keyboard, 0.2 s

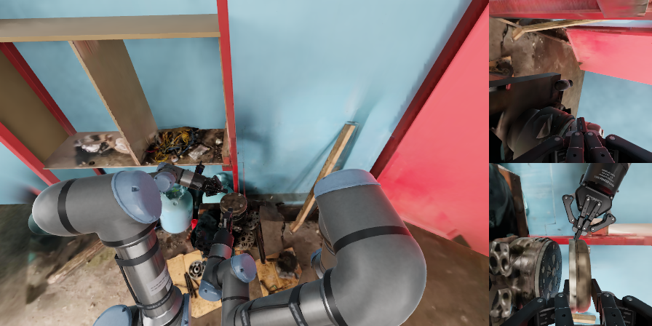R -74 759 449, 14 18 97, 3 -98 18, 31. L -107 784 587, 90 42 -8, 43 -89 18, 0. Camera 917, -1 71 70, 100 2 0

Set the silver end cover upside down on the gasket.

R> a1 f2 x31 L> d3 f1
